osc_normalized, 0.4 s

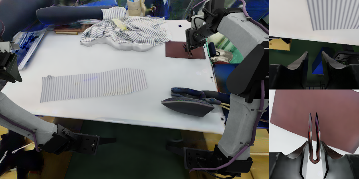R 559 -231 67, 48 19 -86, 36 -93 -1, 24. L 233 588 154, 0 -1 -100, 21 -98 1, 27. Camera 52 -1 548, 41 10 -91, 12 -99 -5

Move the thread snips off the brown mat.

[-0.088, 0.213, -0.017, 0.002, 0.003, 0.034, 1.00, 0.000, 0.000, 0.000, 0.000, 0.000, 0.000, 0.37]
